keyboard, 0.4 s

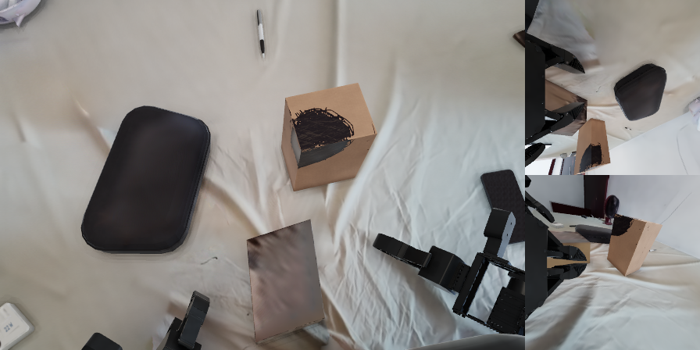R 217 798 196, -67 53 52, 59 81 -7, 5. L -125 807 81, 8 70 71, 53 -63 57, 66. Camera 904, 0 92 38, 100 0 0

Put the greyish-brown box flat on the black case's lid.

R> a24 f12 s29 k9 e5 j12 L> d20 f8 w7 k2 q8 l12 x1
